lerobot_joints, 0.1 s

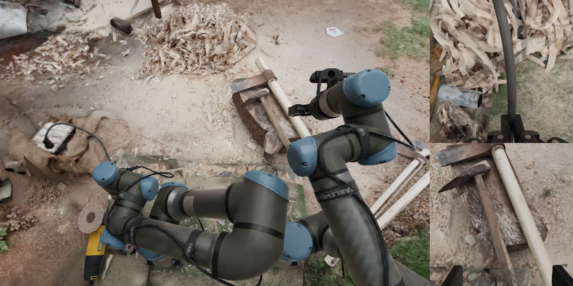R joints -72 -54 -113 -77 83 16, 376 -285 429, 47 0 -88, 0 -100 0, 88. L joints -15 -45 -154 -73 94 52, 153 355 94, -5 -2 -100, 40 -92 0, 8. Camera -82 12 1035, 50 2 -87, 1 -100 -2
{"right_j1.pos": -72.3, "right_j2.pos": -54.3, "right_j3.pos": -113.4, "right_j4.pos": -76.6, "right_j5.pos": 82.9, "right_j6.pos": 15.7, "right_grip.pos": 100, "left_j1.pos": -14.6, "left_j2.pos": -45.2, "left_j3.pos": -154.3, "left_j4.pos": -72.8, "left_j5.pos": 94.0, "left_j6.pos": 51.8, "left_grip.pos": 9}

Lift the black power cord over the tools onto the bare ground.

{"right_j1.pos": -72.3, "right_j2.pos": -54.3, "right_j3.pos": -113.4, "right_j4.pos": -76.6, "right_j5.pos": 82.9, "right_j6.pos": 15.7, "right_grip.pos": 100, "left_j1.pos": -6.5, "left_j2.pos": -42.7, "left_j3.pos": -147.0, "left_j4.pos": -81.6, "left_j5.pos": 93.9, "left_j6.pos": 59.9, "left_grip.pos": 0}
